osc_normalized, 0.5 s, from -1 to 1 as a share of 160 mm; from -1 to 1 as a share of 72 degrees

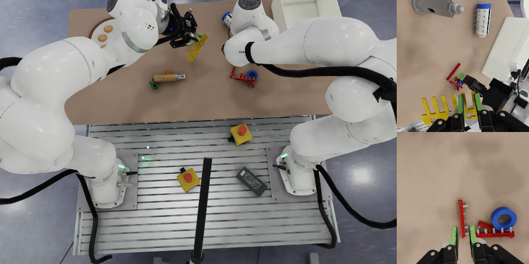R 388 -163 58, -1 0 -100, -39 -92 0, 21. L 416 -1 208, 13 -68 -72, 53 -57 63, 21. Camera -219 21 1083, 29 -1 -96, -6 -100 -1

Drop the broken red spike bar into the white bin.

[0.000, 0.000, 0.000, 0.000, 0.000, 0.000, 0.54, 0.339, 0.032, 0.224, -0.210, -0.099, -0.144, 0.99]
